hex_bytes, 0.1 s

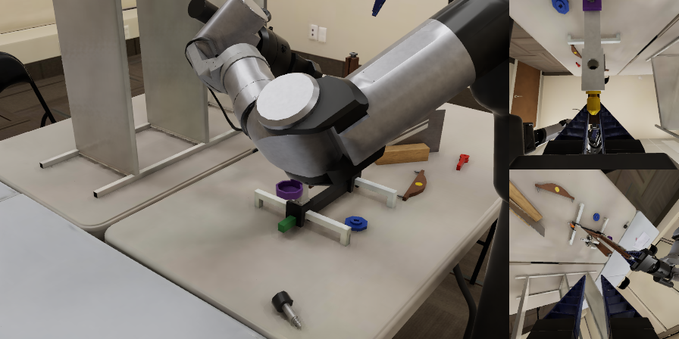R 258 237 1218, -37 86 -36, -18 -45 -88, 30. L 114 342 1030, 55 54 64, -76 -1 65, 20. Camera 640, 0 45 89, 100 0 0

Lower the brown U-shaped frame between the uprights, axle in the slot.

800800800800800800B36803801809800800800FFF
